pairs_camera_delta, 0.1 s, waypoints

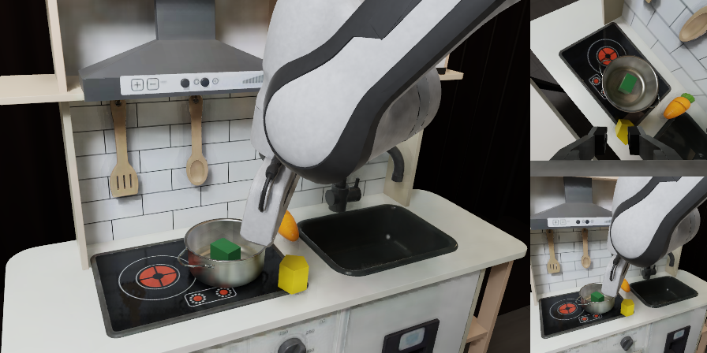R 9 54 598, -16 82 55, 27 -51 82, 22. Camera 399, 5 -92 -39

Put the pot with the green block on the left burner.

position x=-9 y=+23 z=+1 rotation rx=+0.7 ry=-3.8 rz=-2.9 grip=+2
